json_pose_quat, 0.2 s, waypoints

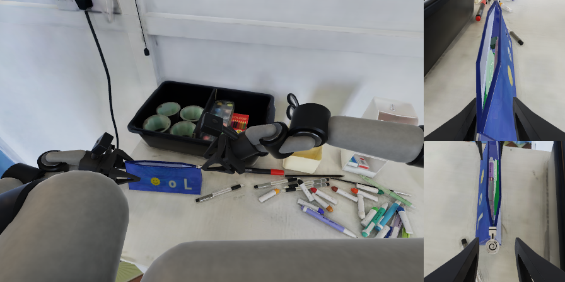R 387 73 103, 8 77 -64, 100 -10 1, 35. L 395 262 47, -3 -93 -37, -100 3 -1, 34. Base. Camera 63 61 512, 69 0 -72, -1 -100 -1
{"right": {"position": [0.387, 0.073, 0.103], "rotation": [0.282, -0.669, -0.610, -0.318], "gripper": 0.035}, "left": {"position": [0.395, 0.262, 0.047], "rotation": [0.400, 0.573, -0.598, 0.393], "gripper": 0.034}, "base": [0.000, 0.000, 0.000]}

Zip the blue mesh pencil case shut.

{"right": {"position": [0.387, 0.075, 0.096], "rotation": [0.284, -0.670, -0.609, -0.317], "gripper": 0.036}, "left": {"gripper": 0.000}}
